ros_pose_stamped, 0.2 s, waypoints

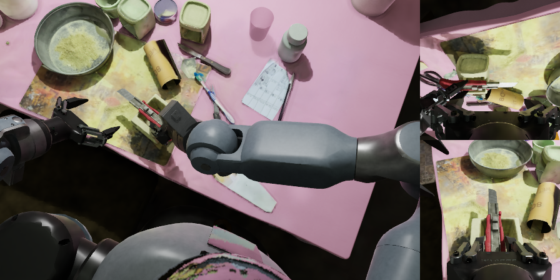R 304 270 90, 18 60 -78, 96 -29 0, 35. L 247 366 171, 63 -22 -74, 27 96 -6, 103. Camera 116 37 977, 21 10 -97, 41 -91 0
right_pose: {position: {x: 0.3039, y: 0.2703, z: 0.0902}, orientation: {x: -0.757, y: -0.562, z: -0.269, w: 0.199}}
right_gripper: {position: 0.0349}
left_pose: {position: {x: 0.2473, y: 0.3657, z: 0.1711}, orientation: {x: 0.117, y: 0.926, z: -0.075, w: 0.351}}
left_gripper: {position: 0.1029}

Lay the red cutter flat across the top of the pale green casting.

right_pose: {position: {x: 0.3037, y: 0.2703, z: 0.0901}, orientation: {x: -0.759, y: -0.559, z: -0.270, w: 0.198}}
right_gripper: {position: 0.0523}
left_pose: {position: {x: 0.2470, y: 0.3651, z: 0.1708}, orientation: {x: 0.114, y: 0.926, z: -0.078, w: 0.352}}
left_gripper: {position: 0.1028}
